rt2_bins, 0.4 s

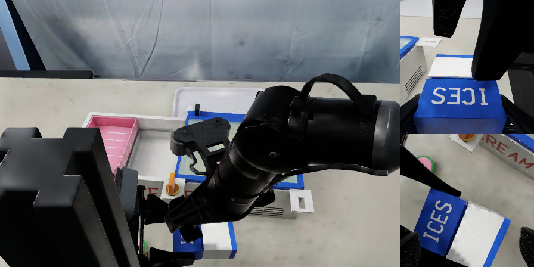R 141 -57 172, 24 22 -95, 54 -84 -7, 87. L 136 -15 126, 13 -95 -28, -99 -13 -4, 63. Camera -157 -48 592, 75 2 -66, 3 -100 0

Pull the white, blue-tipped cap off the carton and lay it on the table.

0 128 125 128 117 127 180 34 128 128 128 128 128 128 197
